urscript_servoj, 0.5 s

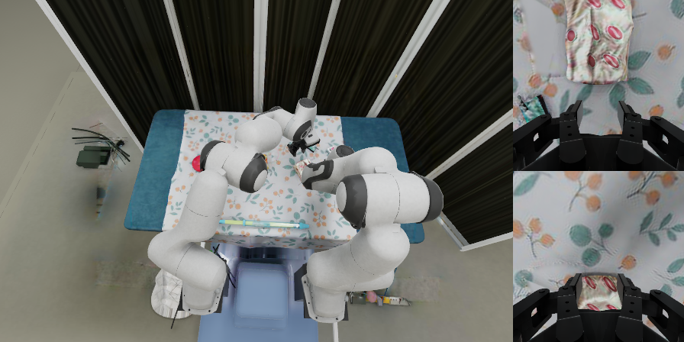R joints 1 6 -1 -156 10 165 96, 418 -248 73, 7 4 -100, -50 87 0, 42. L joints -23 48 -13 -82 6 126 70, 592 -148 72, -8 -4 -100, -49 87 0, 42. Camera -125 36 1208, 46 2 -89, 6 -100 1
servoj([0.0223, 0.0987, -0.0130, -2.7214, 0.1803, 2.8873, 1.6789]) # right
rq_move(130) # right
servoj([-0.4073, 0.8310, -0.2188, -1.4362, 0.1023, 2.2030, 1.2244]) # left
rq_move(129) # left

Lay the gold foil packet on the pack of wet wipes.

servoj([0.0116, 0.1036, -0.0137, -2.7218, 0.1936, 2.8940, 1.6537]) # right
rq_move(129) # right
servoj([-0.4162, 0.8481, -0.2171, -1.4086, 0.1035, 2.1935, 1.2176]) # left
